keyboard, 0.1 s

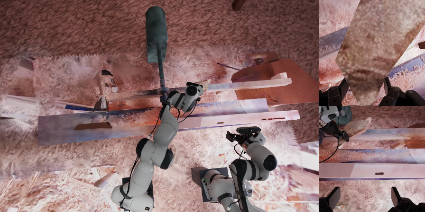R 536 1188 71, -4 88 46, 100 0 8, 90. L 339 1496 349, 21 97 8, 93 -17 -31, 66. Camera 1585, 5 98 19, 100 -6 0

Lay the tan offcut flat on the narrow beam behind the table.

L> d1 f8 w4 x40
